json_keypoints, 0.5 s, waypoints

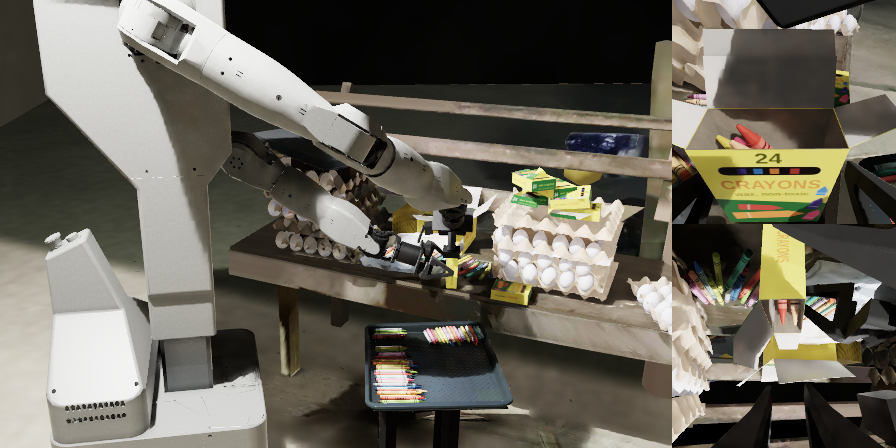R 717 41 157, 27 70 -66, -94 34 -2, 23. L 714 47 52, 92 -28 -27, -29 -96 0, 89. Base. Camera 91 -1737 856, 16 93 -34, 99 -17 0
{"right": {"points": [684.4, -43.8, 235.9, 737.0, 33.3, 157.4, 696.7, 48.1, 156.7]}, "left": {"points": [603.1, 80.3, 84.5, 697.7, -5.6, 52.2, 729.6, 98.7, 52.2]}, "base": [0.0, 0.0, 0.000]}

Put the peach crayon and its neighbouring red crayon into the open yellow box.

{"right": {"points": [686.8, -25.4, 278.1, 734.3, 37.6, 185.1, 693.2, 52.1, 184.1]}, "left": {"points": [602.6, 83.1, 92.0, 697.4, -3.2, 60.4, 729.4, 102.0, 60.6]}, "base": [-0.1, 0.0, 0.000]}
